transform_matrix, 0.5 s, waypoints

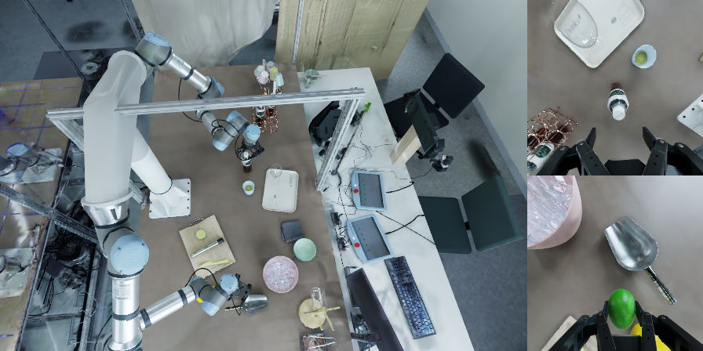R 390 -616 76, 0 0 -100, -49 -87 0, 53. L 520 171 254, -16 25 -95, -82 -57 -1, 88. Camera 528 -792 1770, 5 45 -89, 99 -10 0
right matrix: 0.870 -0.492 0.001 0.390 -0.492 -0.870 -0.005 -0.616 0.003 0.004 -1.000 0.076; gripper: 0.053
left matrix: 0.545 -0.823 -0.163 0.520 -0.783 -0.568 0.252 0.171 -0.300 -0.009 -0.954 0.254; gripper: 0.088

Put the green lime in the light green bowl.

right matrix: 0.870 -0.493 0.001 0.536 -0.493 -0.870 -0.004 -0.527 0.003 0.003 -1.000 0.175; gripper: 0.036
left matrix: 0.545 -0.822 -0.163 0.520 -0.783 -0.569 0.252 0.171 -0.300 -0.009 -0.954 0.254
